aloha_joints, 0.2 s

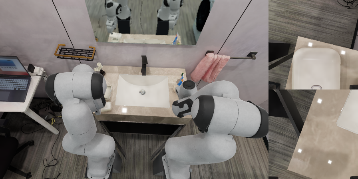R joints -2 -6 -9 -165 -33 162 -47, 350 -304 145, 6 -16 -98, 93 37 -1, 74. L joints -5 13 10 -162 -24 174 -29, 345 325 66, 0 0 -100, 97 24 0, 78. Camera -148 15 1136, 52 4 -85, 6 -100 -1
[-0.082, 0.224, 0.183, -2.821, -0.425, 3.038, -0.503, 1.00, -0.031, -0.102, -0.165, -2.888, -0.581, 2.827, -0.814, 0.95]

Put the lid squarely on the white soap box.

[-0.011, 0.309, 0.108, -2.782, -0.453, 3.078, -0.455, 1.00, -0.031, -0.102, -0.165, -2.888, -0.581, 2.827, -0.814, 0.95]
